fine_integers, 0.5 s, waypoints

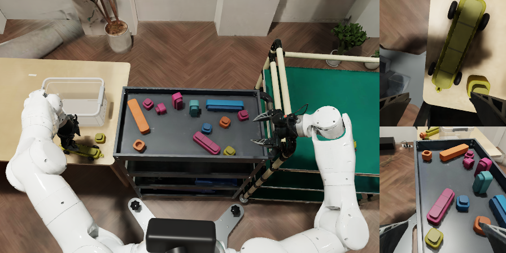R 461 -253 300, 14 78 -61, 99 -15 4, 75. L 449 457 144, -6 -15 -99, 98 15 -9, 64. Camera 8 -3 1199, 45 0 -89, 4 -100 3
46092,-25318,30029,-18157,-15861,-9334,7480,44926,45655,14364,20006,23484,-2372,6375

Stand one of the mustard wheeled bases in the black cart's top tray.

46098,-25317,30029,-18162,-15861,-9340,7480,44984,46790,13094,24326,19930,53,6436
